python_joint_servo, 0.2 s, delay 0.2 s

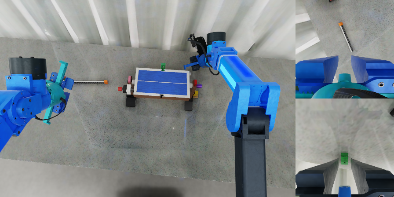R joints 3 160 127 -28 -9 -16, 619 -203 23, 47 16 -87, -33 94 -1, 24. L joints 1 84 58 -31 0 -69, 370 245 235, 54 0 -84, -79 35 -50, 24. Camera 138 -2 750, 38 2 -92, 4 -100 0
right.servo_j([0.057, 2.796, 2.225, -0.488, -0.161, -0.273])
right.gripper.move(0.024)
left.servo_j([0.013, 1.463, 1.008, -0.537, 0.003, -1.196])
left.gripper.move(0.024)

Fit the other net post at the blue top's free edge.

right.servo_j([0.061, 2.836, 2.270, -0.498, -0.154, -0.263])
